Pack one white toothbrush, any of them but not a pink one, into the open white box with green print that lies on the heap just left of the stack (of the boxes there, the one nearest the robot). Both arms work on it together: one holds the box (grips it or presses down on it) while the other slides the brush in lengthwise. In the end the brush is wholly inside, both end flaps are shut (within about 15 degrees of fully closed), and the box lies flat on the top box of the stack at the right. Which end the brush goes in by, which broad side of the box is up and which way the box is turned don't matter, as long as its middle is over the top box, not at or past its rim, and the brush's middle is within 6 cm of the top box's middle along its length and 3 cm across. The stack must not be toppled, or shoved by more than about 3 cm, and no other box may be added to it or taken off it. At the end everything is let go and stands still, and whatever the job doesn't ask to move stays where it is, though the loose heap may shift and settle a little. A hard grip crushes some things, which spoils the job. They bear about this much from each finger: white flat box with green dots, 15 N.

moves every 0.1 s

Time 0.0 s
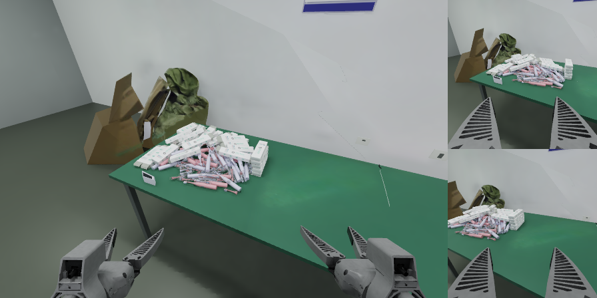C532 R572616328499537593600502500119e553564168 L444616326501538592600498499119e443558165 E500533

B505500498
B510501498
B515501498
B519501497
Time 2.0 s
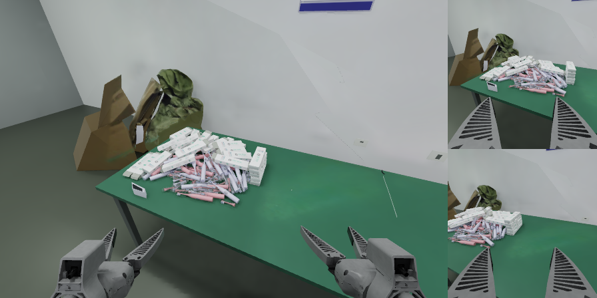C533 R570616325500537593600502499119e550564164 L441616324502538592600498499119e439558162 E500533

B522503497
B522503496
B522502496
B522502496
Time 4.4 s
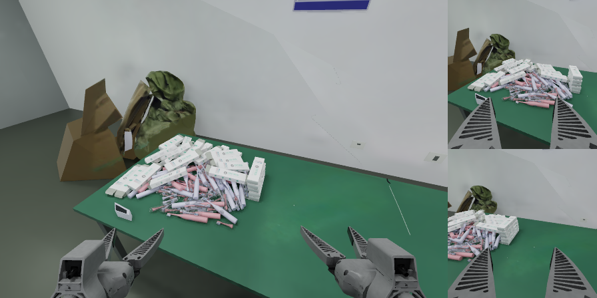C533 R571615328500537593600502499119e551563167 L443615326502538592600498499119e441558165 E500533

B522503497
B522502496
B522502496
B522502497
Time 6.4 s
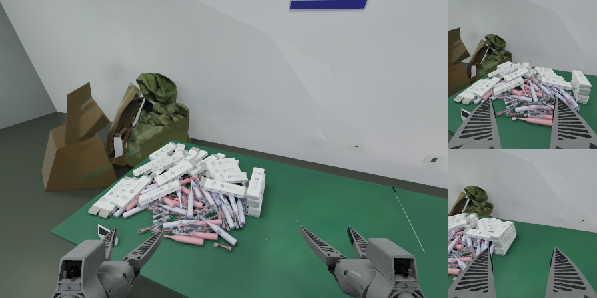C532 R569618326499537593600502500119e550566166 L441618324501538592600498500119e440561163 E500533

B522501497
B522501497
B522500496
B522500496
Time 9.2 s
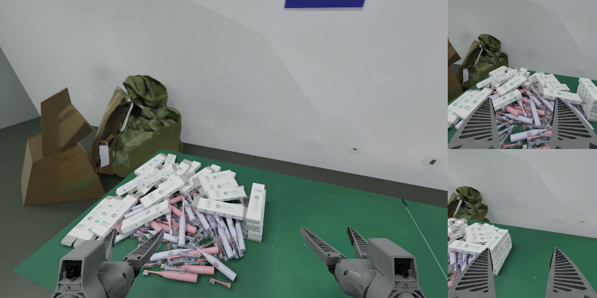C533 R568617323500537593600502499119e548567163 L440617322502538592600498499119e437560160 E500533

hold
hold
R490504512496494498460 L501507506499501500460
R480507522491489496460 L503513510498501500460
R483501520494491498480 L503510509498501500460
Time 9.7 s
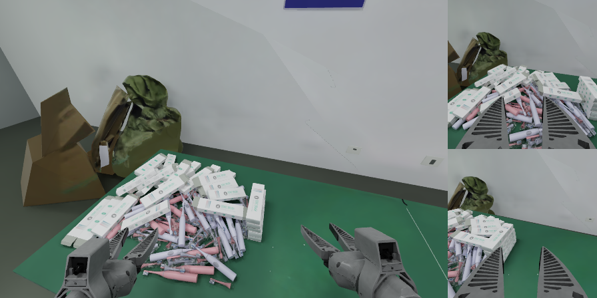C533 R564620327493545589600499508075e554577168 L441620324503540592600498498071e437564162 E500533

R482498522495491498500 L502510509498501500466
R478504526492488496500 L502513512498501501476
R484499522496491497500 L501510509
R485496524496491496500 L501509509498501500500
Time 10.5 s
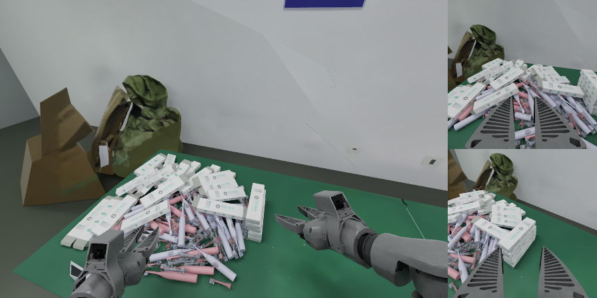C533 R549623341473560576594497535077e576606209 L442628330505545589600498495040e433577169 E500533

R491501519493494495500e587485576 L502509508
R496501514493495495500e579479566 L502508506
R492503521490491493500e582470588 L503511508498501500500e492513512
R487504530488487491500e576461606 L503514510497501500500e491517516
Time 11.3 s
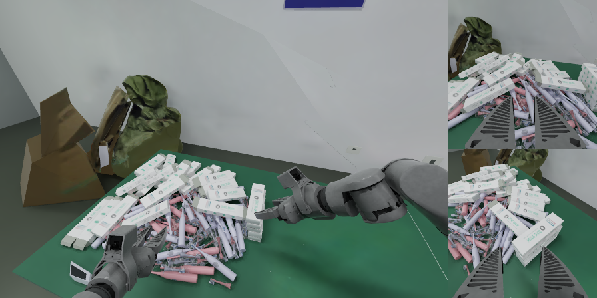C533 R535630353464578552581498558077e608591257 L445637336507549587600497493040e431586178 E500533

R495492532500493494500 L502510507498499501500
R480504524495488494500e500470553 L504514507497498501500
R488497523498492495500e503470543 L503511506
R492488532501494494500 L502511506498499501500
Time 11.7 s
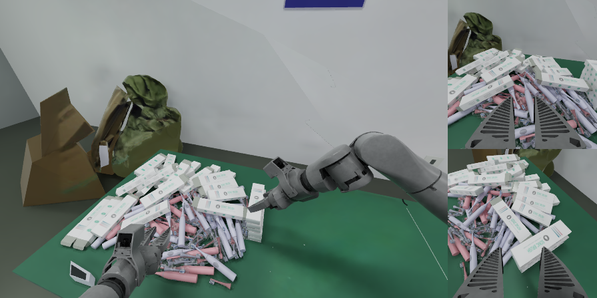C533 R528634359464584542572497569077e608581274 L447641338506552585600498495040e431590182 E500533

R480502524497490493500 L504514506497498501500
R483496524498492495500 L503511505
R482493526500492495500e486472538 L503511505498498500500
R477505521498488492500e477471541 L505515504497497500500
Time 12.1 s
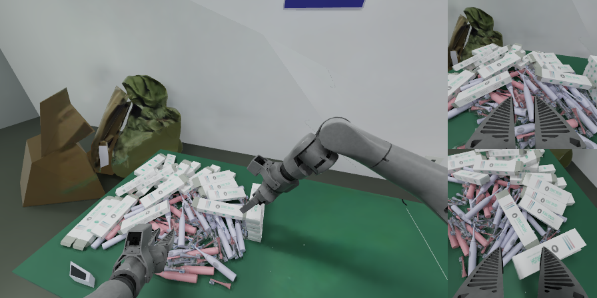C533 R520639364467589530561496579077e602573289 L449646340503555584600498497040e433594185 E500533

R480495523500491495500 L504512503498497500500
R477495521500492495500 L504511503498497501500
R474508517498489492500 L505513503497496501500
R476503514498491494500e476469529 L504511503498497500500
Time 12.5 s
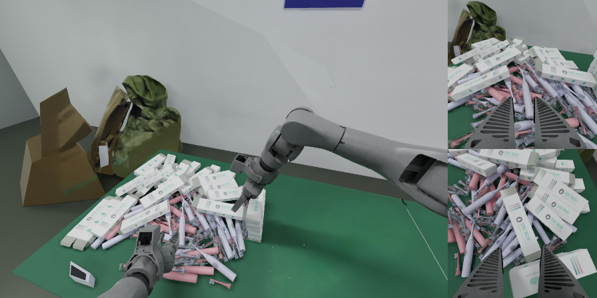C533 R512644369472593522549494587077e591565302 L452651340500557582600498502040e437597189 E500533

R474499518500491495500e473466527 L504512502498497500500
R472502523500489493500 L506514502498496501500
R475499519500491494500 L505511502498496501500
R474500516500491495500 L505510503498496500500
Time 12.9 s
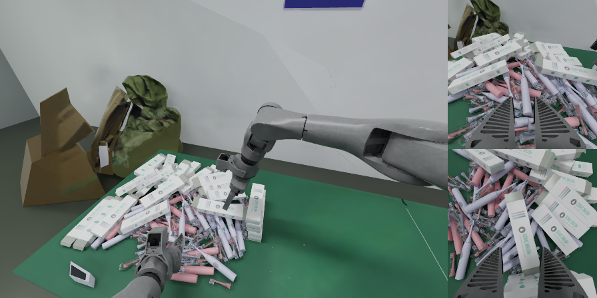C533 R503647374478596516536493593077e578555311 L454656341496560580600499506040e441599191 E500533

R476507514499490494500 L505511503498496500500
R474504514499491494500e455481511 L505511502498497500500
R482499510500495497500e471486506 L502506501
R484497510501495498500 L501505501499498501500
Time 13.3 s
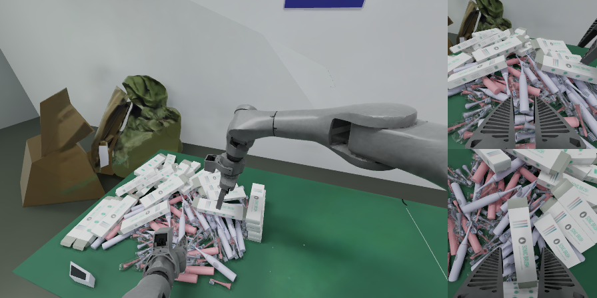C533 R495650378483598512526493596077e564550314 L456659341493561579599499510040e444601193 E500533

R489503507500495497500 L502506501
R487502507500495497500 L503506501499498500500e499504506
R490501506500496497500 L501504502e498504506
R491501506500497498500 L502503502499499500500
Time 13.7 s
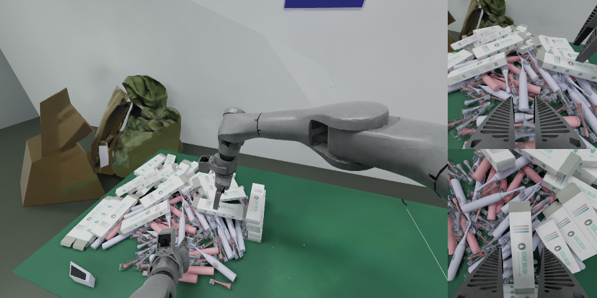C533 R492652379486599509520493598077e555550314 L457661342491562578599499512040e445601194 E500533

R493500505500498498500 L502503501
R495501505500498498500 L502503501
R495501504 L501503501
R495501504500498499500 L500502501
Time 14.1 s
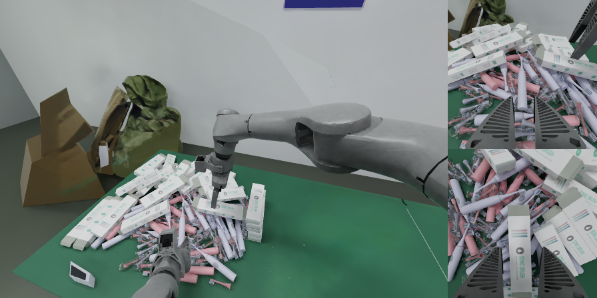C533 R489653381488599509517494598077e549550313 L458663342491563577599499513040e445602195 E500533

R496503502500498498500 L500501501499499501500
R497502502 Le496503505
Le494502504
hold
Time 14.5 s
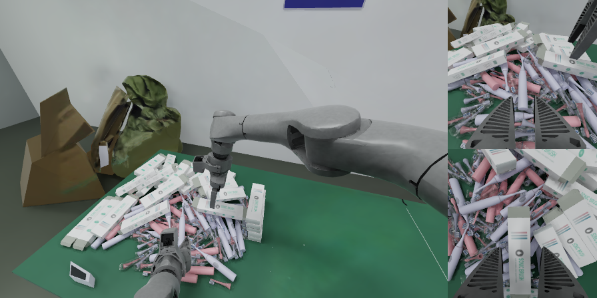C533 R488653381489599508516493599077e546551312 L458663342490563577599500514040e445602196 E500533

hold
hold
hold
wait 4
R498512498500499500500 L499512506
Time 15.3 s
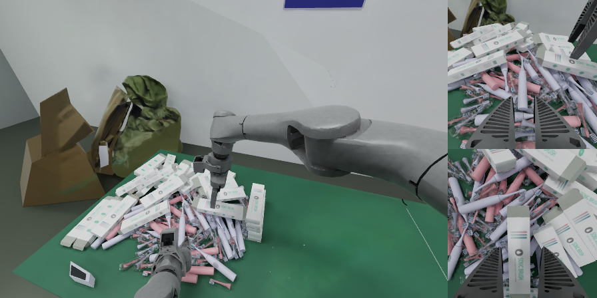C533 R488654382490599509516493599077e545552312 L458664342490564576599500514040e444603197 E500533

R497522496 L498520510
R497519496 L498515510500499499500
R498516499499499500493 L499512509
R498515501500499500493 L499511509
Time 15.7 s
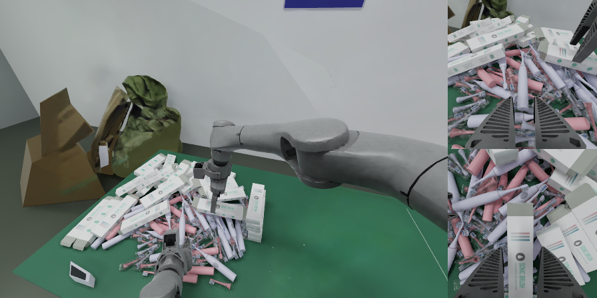C533 R488661381490599508514494599072e542556310 L457670345489564576599499514040e444605200 E500533

R496515499 L499510509
R498512500 L499508508e494503508
R498510500 L499507507e493503507
R498506499 L497503504
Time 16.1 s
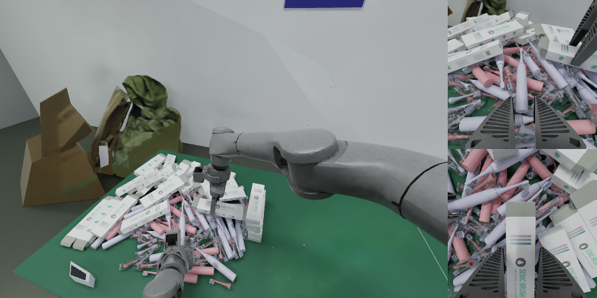C533 R487665381489599508514493599070e539560307 L458674348490564576599499514040e443606203 E500533

R498504499 L497502503
R499504500 L497503503
R499506500 L497504504
R499506499 L498504504
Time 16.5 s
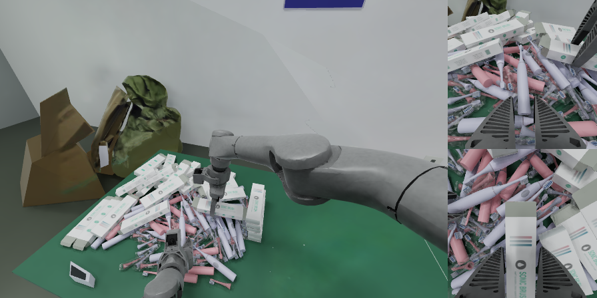C533 R487667381489599508514493599070e536562306 L457675349490564576599499514040e443606204 E500533

R498506499 L498504504
R499504500e488508491 L498503503
R498502499 L499501502
R501505495
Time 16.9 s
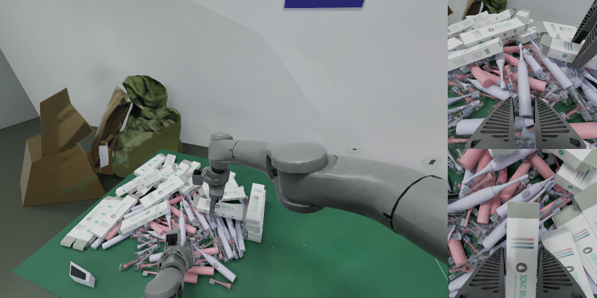C533 R486668381489599508513493599070e533564303 L457676349489564576599499514040e443606205 E500533

R502502499
hold
hold
hold
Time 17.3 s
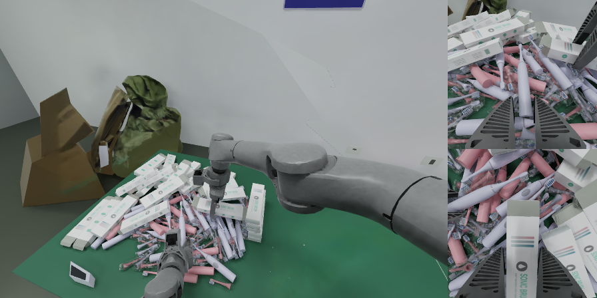C533 R487669381489599508514493599070e533564303 L457676349490564576599499514040e443606205 E500533

hold
hold
R500500500500500500492 L500500500500500500477
R500500500500500500492 L500500500500500500477
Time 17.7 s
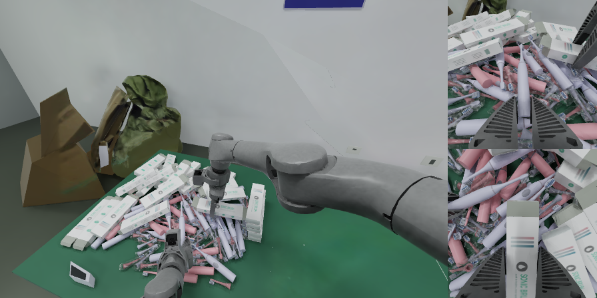C533 R487669381489599508514494599064e533564303 L457676349490564576599499514025e443606205 E500533

L500500500500500500491
L500501500500500500495
L500500500500500500495
L500500500500500500495
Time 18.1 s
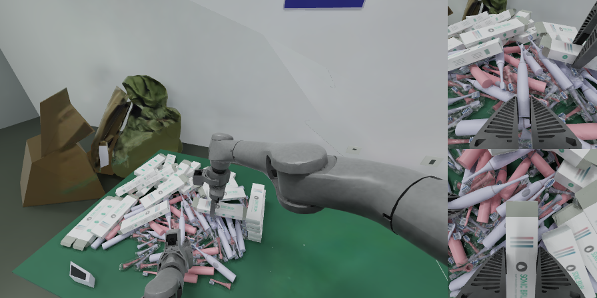C533 R487669381489599508514493599063e533564303 L457676349490564576599499514024e443606205 E500533

L500500500500500500505
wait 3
R500499500500500500495
R500499500500500500495
R500499500500501500495
R500499501500501500508
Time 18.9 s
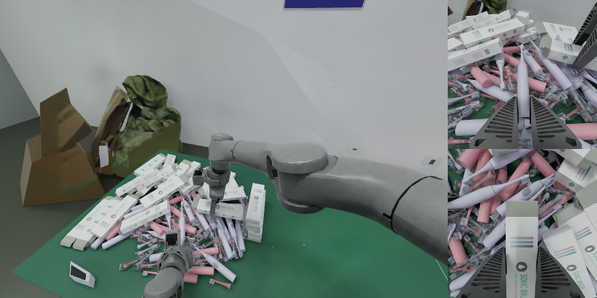C533 R487669381490599508514494599062e533564303 L457676349490564576599499514024e443606205 E500533

hold
hold
hold
hold
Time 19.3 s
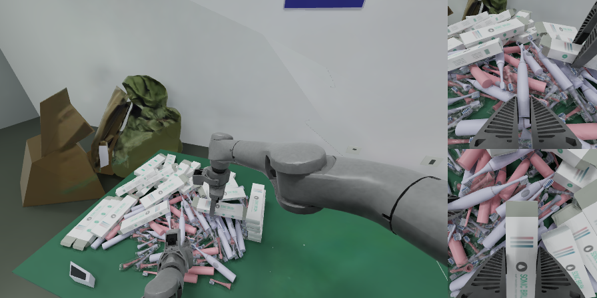C533 R487668381489599508515494599062e532564303 L457676349490564576599499514024e443606205 E500533

hold
hold
R498494500 L500490500
R496486500 L500480500
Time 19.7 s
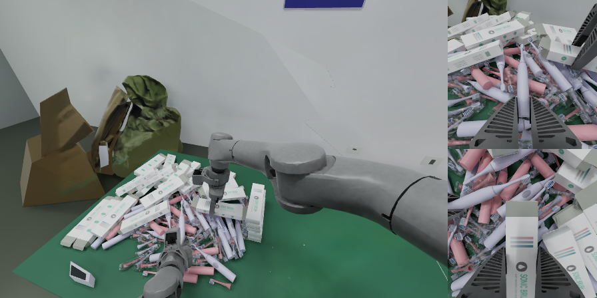C533 R486667381489599507514494599062e533564303 L456673350490564576599499514024e442606205 E500533

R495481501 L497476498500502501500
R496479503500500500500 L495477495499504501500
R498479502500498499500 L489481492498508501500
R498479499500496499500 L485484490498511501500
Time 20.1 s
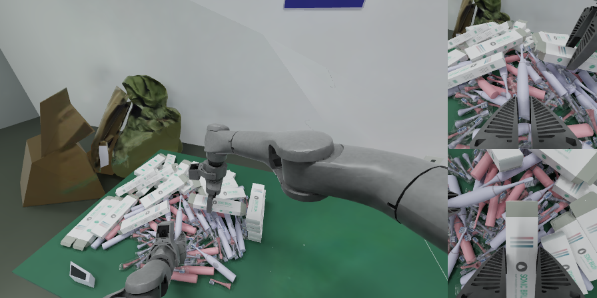C533 R484660380490599507511495599062e535559306 L453665348496565576600499506024e436605203 E500533

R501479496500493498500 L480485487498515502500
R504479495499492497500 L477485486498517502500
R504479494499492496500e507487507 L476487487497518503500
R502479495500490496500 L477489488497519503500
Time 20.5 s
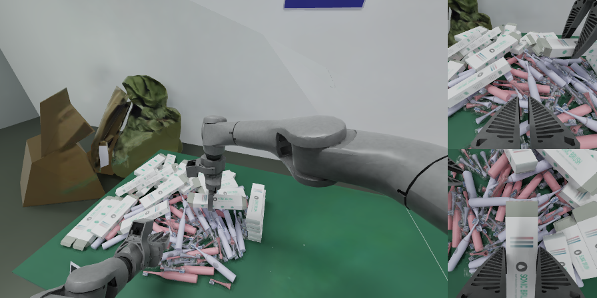C533 R484653377493600504499496600062e539554310 L443658344512567574598501483017e418598201 E500533

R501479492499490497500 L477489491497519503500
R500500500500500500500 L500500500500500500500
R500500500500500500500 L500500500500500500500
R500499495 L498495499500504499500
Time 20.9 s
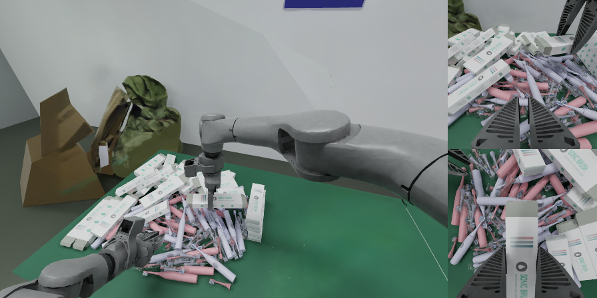C533 R484651375495600502494497600062e541552311 L440656343519567572596501474017e410594202 E500533

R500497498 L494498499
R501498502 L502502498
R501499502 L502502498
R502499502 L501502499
